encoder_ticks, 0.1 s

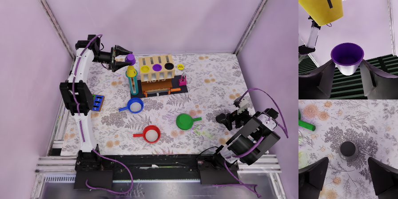R joints -51 77 35 -39 -56 -78, 226 -393 75, 70 44 -55, 53 -85 0, 80. L joints -1 126 125 -77 71 -82, 433 126 314, 6 -95 -30, 94 -6 35, 47. Camera -180 15 967, 50 2 -86, 0 -100 -2
1468,2926,2450,1605,1409,1156,80,2033,3477,3471,1172,2860,1112,47

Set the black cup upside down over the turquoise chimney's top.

1467,2932,2472,1564,1394,1117,79,2018,3489,3512,1184,2771,1178,36
